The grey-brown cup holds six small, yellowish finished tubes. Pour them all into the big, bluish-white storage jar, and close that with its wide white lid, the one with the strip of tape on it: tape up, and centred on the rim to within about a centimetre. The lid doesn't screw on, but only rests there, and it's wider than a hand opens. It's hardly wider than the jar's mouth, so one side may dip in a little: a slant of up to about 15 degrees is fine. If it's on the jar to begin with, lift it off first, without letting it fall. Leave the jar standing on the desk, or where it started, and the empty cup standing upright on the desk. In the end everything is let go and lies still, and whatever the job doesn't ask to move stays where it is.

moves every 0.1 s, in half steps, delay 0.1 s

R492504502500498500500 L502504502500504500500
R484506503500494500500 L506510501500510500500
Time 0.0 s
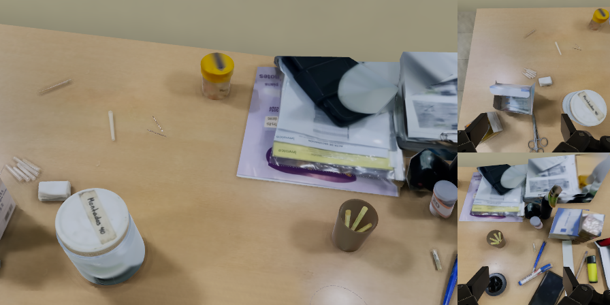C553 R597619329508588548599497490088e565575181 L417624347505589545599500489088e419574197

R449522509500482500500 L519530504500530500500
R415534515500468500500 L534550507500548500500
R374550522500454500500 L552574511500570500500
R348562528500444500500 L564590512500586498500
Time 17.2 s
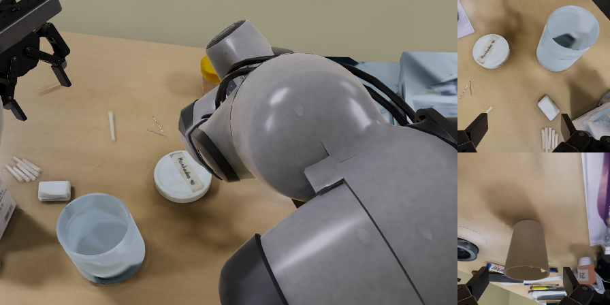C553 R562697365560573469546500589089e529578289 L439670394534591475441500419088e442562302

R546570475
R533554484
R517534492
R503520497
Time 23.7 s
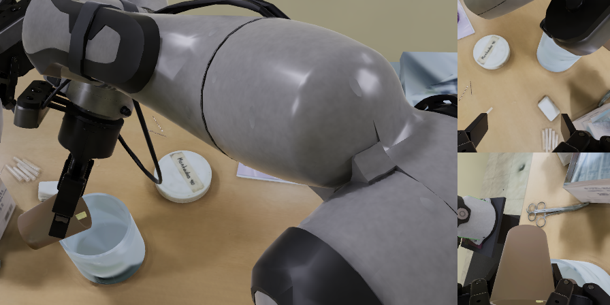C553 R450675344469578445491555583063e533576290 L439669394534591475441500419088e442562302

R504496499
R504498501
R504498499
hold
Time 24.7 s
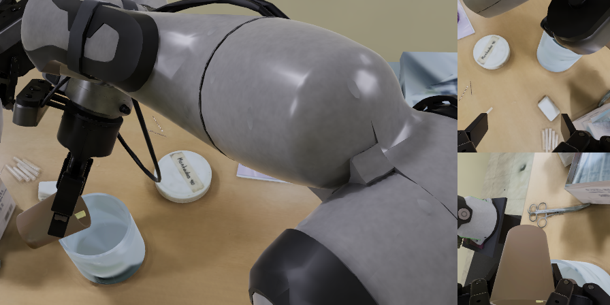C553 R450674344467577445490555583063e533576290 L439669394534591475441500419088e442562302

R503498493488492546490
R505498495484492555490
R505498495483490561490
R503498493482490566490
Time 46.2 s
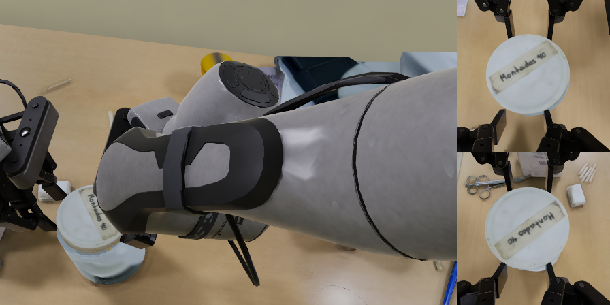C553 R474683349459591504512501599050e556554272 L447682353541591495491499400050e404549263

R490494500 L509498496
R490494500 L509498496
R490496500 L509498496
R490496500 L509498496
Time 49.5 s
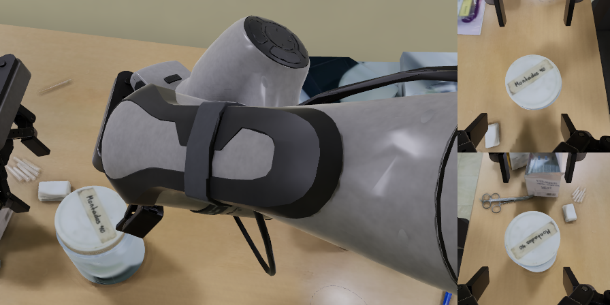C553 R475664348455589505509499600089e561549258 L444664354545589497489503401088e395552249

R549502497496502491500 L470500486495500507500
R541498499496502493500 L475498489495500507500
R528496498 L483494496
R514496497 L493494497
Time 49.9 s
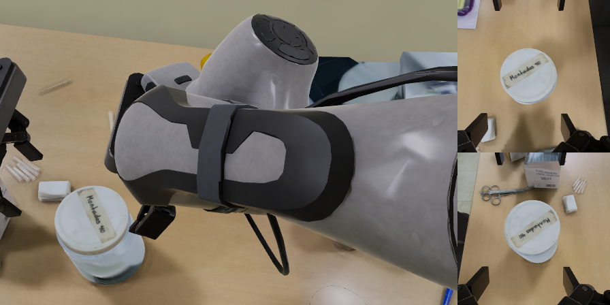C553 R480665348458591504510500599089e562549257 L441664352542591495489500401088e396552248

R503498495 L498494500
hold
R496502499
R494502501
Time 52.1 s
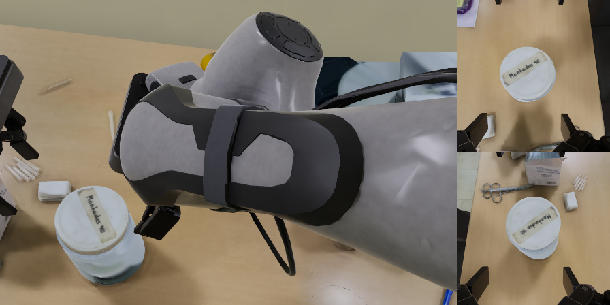C553 R481665347459591504510500599089e562549256 L440664352541591495489499401088e396552247

hold
hold
hold
hold
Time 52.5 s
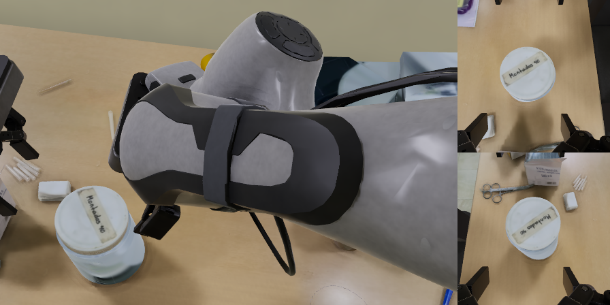C553 R481665347459591504510500599089e562549256 L440664352541591495489499401088e396552247

done
